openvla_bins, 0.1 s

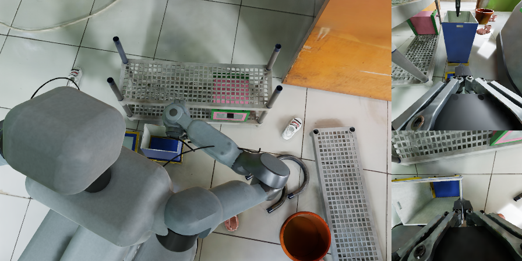R -69 38 1367, -1 28 96, 99 11 -2, 4. L -344 20 1405, 86 24 45, -11 95 -29, 0. Camera 1521, 0 -29 -96

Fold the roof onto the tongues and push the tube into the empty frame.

128 129 129 126 128 129 0 128 128 128 128 128 128 0
